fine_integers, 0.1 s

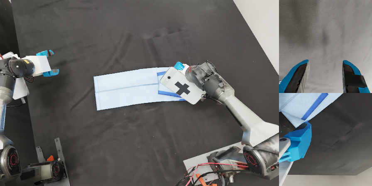R 365 -221 76, 44 5 -90, 55 77 31, 51. L 415 313 126, 47 -9 -88, 87 21 44, 56. Camera -23 -18 952, 33 -1 -94, -6 -100 -1
36532,-22119,7600,9017,25632,2690,5127,41513,31314,12555,17165,20709,3309,5644

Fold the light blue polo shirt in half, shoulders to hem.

37420,-23794,7258,6257,25568,1471,5118,42910,35345,12945,17016,20656,5005,5739
